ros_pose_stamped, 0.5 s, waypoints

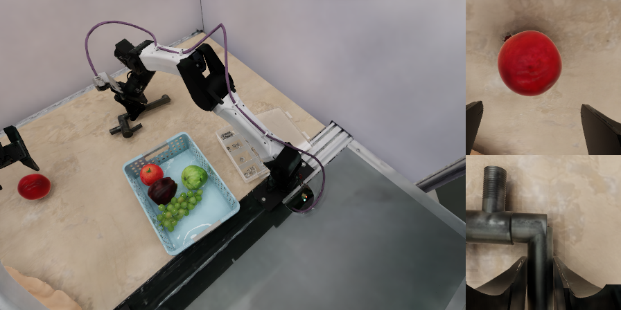R 529 -88 20, 10 75 -66, 98 -19 -7, 22. L 463 248 117, 22 -1 -98, -12 -99 -2, 88. Camera -105 -5 689, 36 -32 -88, -66 -75 0
right_pose: {position: {x: 0.5288, y: -0.0884, z: 0.0198}, orientation: {x: -0.712, y: -0.569, z: -0.298, w: 0.286}}
right_gripper: {position: 0.0218}
left_pose: {position: {x: 0.4635, y: 0.2484, z: 0.1172}, orientation: {x: -0.992, y: 0.059, z: -0.111, w: 0.001}}
left_gripper: {position: 0.0875}

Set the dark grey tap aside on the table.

right_pose: {position: {x: 0.5255, y: -0.1355, z: 0.1226}, orientation: {x: -0.701, y: -0.570, z: -0.322, w: 0.283}}
right_gripper: {position: 0.0000}
left_pose: {position: {x: 0.4635, y: 0.2484, z: 0.1172}, orientation: {x: -0.992, y: 0.059, z: -0.112, w: 0.002}}
left_gripper: {position: 0.0876}
